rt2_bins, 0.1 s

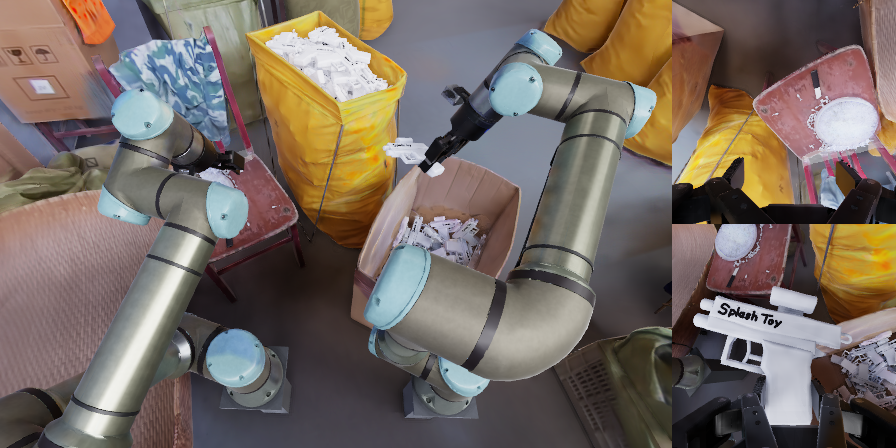R 411 -187 806, -4 44 -90, 65 -68 -35, 47. L 369 312 822, 48 -1 -88, 1 100 -1, 88. Camera -189 7 1419, 57 3 -82, 4 -100 -2

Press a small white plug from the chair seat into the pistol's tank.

0 128 128 128 128 128 128 233 132 127 125 125 131 135 0
